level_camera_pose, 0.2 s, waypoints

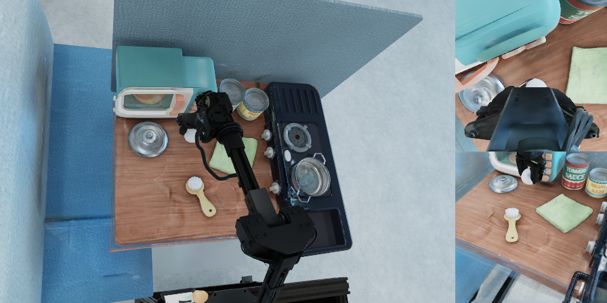R 162 686 288, 0 100 1, 97 0 -23, 41. Camera 752, 31 89 33, 94 -33 0
R540672322500600501597500477041

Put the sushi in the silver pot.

R541670322500600503597500477025
